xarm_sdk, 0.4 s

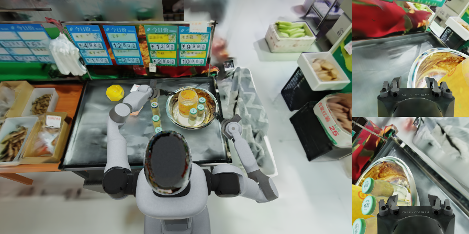R 546 -319 129, 72 13 -68, -45 -65 -61, 69. L 781 0 130, 47 -62 -63, -54 -76 35, 57. Camera -177 -28 1324, 52 0 -85, -3 -100 -2
right.set_servo_cartesian([546.2, -318.5, 128.6, -137.9, -24.3, -55.3])
right.set_gripper_position(576)
left.set_servo_cartesian([781.4, 0.1, 130.3, 151.2, -44.1, -14.5])
left.set_gripper_position(472)

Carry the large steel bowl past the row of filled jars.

right.set_servo_cartesian([557.0, -304.3, 103.0, -138.0, -24.0, -55.1])
right.set_gripper_position(537)
left.set_servo_cartesian([775.9, -6.9, 101.8, 151.6, -44.2, -14.6])
left.set_gripper_position(431)
